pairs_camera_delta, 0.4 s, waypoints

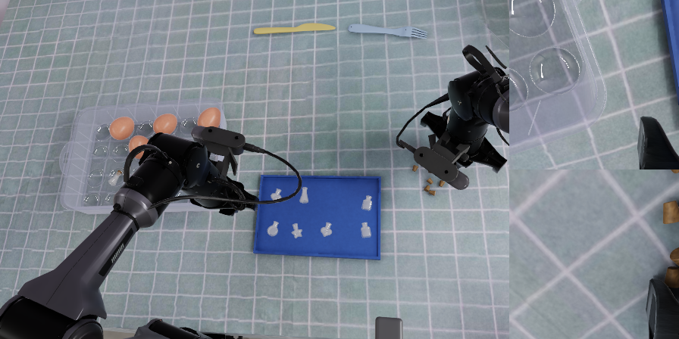R 350 -16 872, 21 40 89, -70 -58 42, 13. L -45 54 839, 25 32 91, 90 26 -34, 28. Camera 863, -21 -38 -90

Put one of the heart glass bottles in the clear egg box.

R: position x=+0 y=+0 z=+0 grip=+1 | L: position x=+149 y=+43 z=+4 rotation rx=+2.7 ry=-0.3 rz=+0.8 grip=+1
